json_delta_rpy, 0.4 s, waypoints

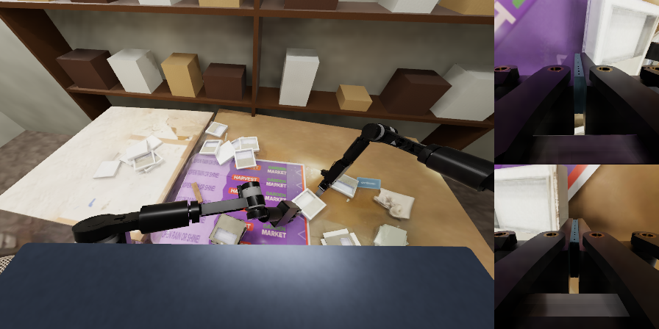R 493 -338 53, -21 27 -94, 57 -74 -35, 0. L 403 -227 44, 32 -58 -75, 53 -55 65, 0. Base. Camera 110 -2 773, 61 1 -79, 1 -100 0

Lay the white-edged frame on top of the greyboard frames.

{"right": {"position": {"x": -1.8, "y": 1.4, "z": 20.4}, "rotation": {"roll": 0.6, "pitch": 0.7, "yaw": 0.3}}, "left": {"position": {"x": 0.9, "y": -0.5, "z": 20.9}, "rotation": {"roll": -0.5, "pitch": -0.4, "yaw": -0.1}}}
